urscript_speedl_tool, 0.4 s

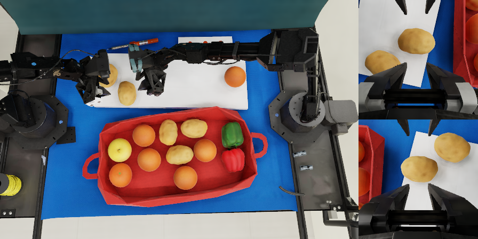R -139 866 400, -65 74 -15, -21 1 98, 34. L -242 856 378, 46 89 9, 20 0 -98, 35. Camera 977, 0 95 30, 100 0 0

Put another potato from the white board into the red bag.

speedl(in_tool([-0.012, -0.004, 0.021, -0.06, 0.00, 0.03]), a=5) # right
rq_move(118) # right
speedl(in_tool([-0.010, -0.003, 0.022, 0.01, 0.00, 0.07]), a=5) # left
rq_move(117) # left
